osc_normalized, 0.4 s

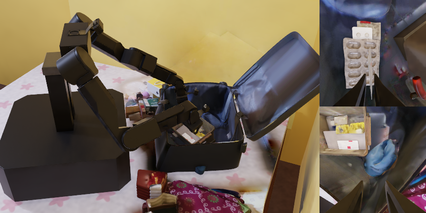R 512 -163 250, 23 25 -94, 45 -88 -12, 35. L 554 245 96, 16 -28 -95, -16 -95 25, 12. Camera 154 -1482 1318, 12 82 -56, 99 -14 0

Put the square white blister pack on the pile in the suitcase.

[0.000, 0.000, 0.000, 0.000, 0.000, 0.000, 0.30, -0.001, 0.022, -0.039, 0.135, -0.020, -0.002, -0.52]
